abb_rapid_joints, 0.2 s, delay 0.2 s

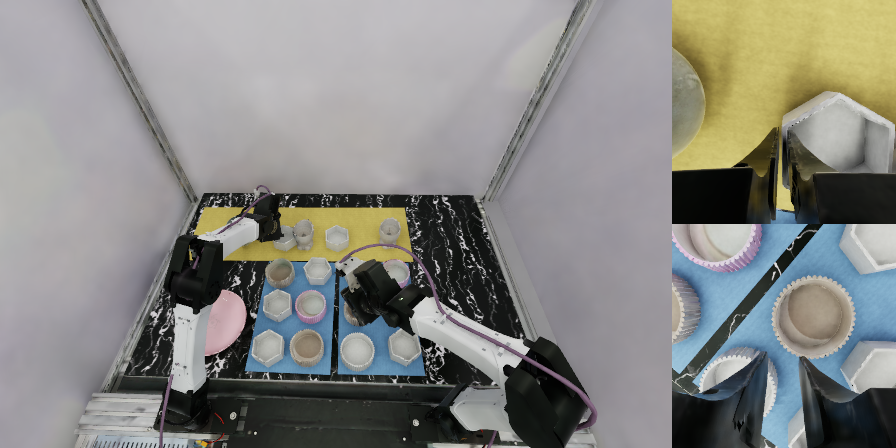R joints 43 76 49 -25 0 0, 240 -85 113, 46 42 -78, 68 -73 0, 24. L joints -14 131 98 -19 -16 -21, 544 211 36, 64 14 -76, 22 -98 1, 4. Camera -121 -54 885, 65 4 -76, 4 -100 -2
T_ROB_R: MoveAbsJ [42.5,76.3,49.4,-24.8,-0.3,-0.4], vmax, fine, tool0;
T_ROB_R: g_MoveTo 23.9;
T_ROB_L: MoveAbsJ [-13.9,130.6,97.7,-19.4,-16.4,-20.6], vmax, fine, tool0;
T_ROB_L: g_MoveTo 3.9;

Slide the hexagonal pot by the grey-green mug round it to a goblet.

T_ROB_L: MoveAbsJ [-13.9,130.5,97.3,-19.1,-16.4,-20.6], vmax, fine, tool0;
T_ROB_L: g_MoveTo 19.1;
